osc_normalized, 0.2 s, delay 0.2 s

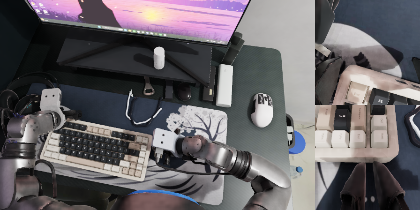R 208 30 21, 7 74 -67, 100 -9 0, 9. L 286 328 22, 45 6 -89, 17 -98 2, 82. Camera 90 11 670, 37 3 -93, 8 -100 0

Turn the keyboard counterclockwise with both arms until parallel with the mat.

[-0.007, -0.083, 0.307, 0.002, -0.002, -0.003, -0.05, -0.007, -0.041, 0.293, 0.014, -0.160, -0.130, -1.00]
